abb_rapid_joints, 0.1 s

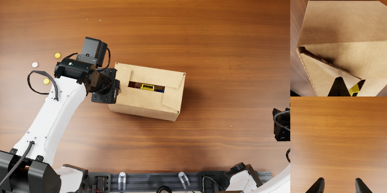R joints -63 52 44 -53 -44 -52, 199 -374 191, 77 2 -64, 1 -100 -1, 35. L joints -15 86 70 -61 18 -98, 281 119 157, 11 -37 -92, 98 -14 17, 0. Camera 29 37 896, 30 -1 -95, -1 -100 0
T_ROB_R: MoveAbsJ [-62.8,52.0,43.8,-53.3,-43.7,-52.2], vmax, fine, tool0;
T_ROB_R: g_MoveTo 35.3;
T_ROB_L: MoveAbsJ [-14.6,85.9,69.8,-60.8,18.4,-97.7], vmax, fine, tool0;
T_ROB_L: g_MoveTo 0.0;

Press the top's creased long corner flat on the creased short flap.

T_ROB_R: g_MoveTo 35.7;
T_ROB_L: MoveAbsJ [-14.4,85.3,70.1,-60.9,18.6,-97.5], vmax, fine, tool0;
